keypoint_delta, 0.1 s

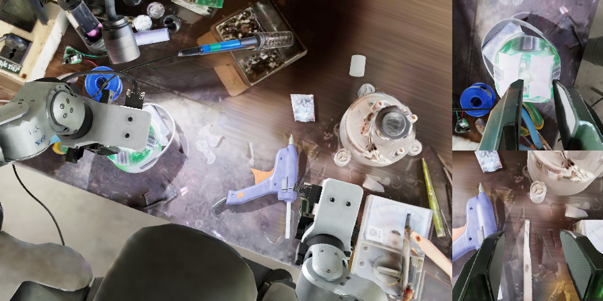R 145 928 70, 18 75 64, 96 0 -27, 44. L -151 891 152, 32 94 -6, -17 -1 -99, 24. Camera 1017, 0 99 15, 100 0 0

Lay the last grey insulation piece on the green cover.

R500500500496500502504500499 L496493501506498501506498493
